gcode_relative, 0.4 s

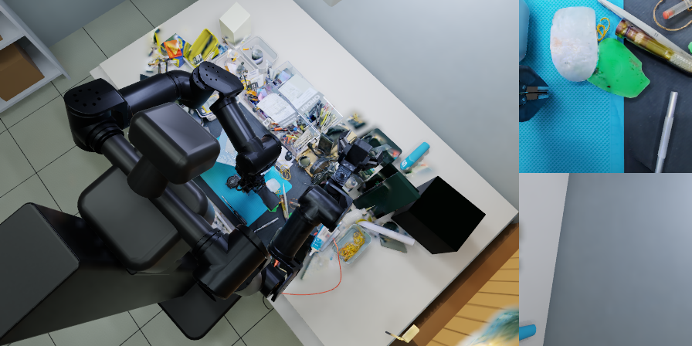R 563 -240 242, 95 12 -28, 13 -99 1, 107. L 229 -48 24, 1 -1 -100, -100 7 -1, 2. Camera 32 -283 1234, 21 20 -96, 70 -72 0

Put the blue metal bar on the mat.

T2 G91 G1 X-0.2 Y-0.1 Z-5.9 A0.2 B0.1 C0.6 S0.0
